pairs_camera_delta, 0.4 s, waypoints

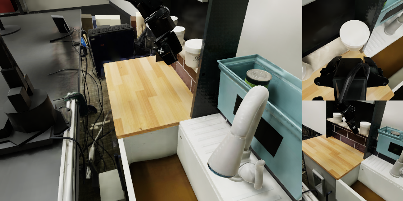R 53 -111 479, 56 75 35, -32 59 -75, 45. Camera 360, -4 -79 -61

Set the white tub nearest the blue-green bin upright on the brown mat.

position x=+31 y=+8 z=-13 rotation rx=+0.7 ry=+0.5 rz=-0.2 grip=+1
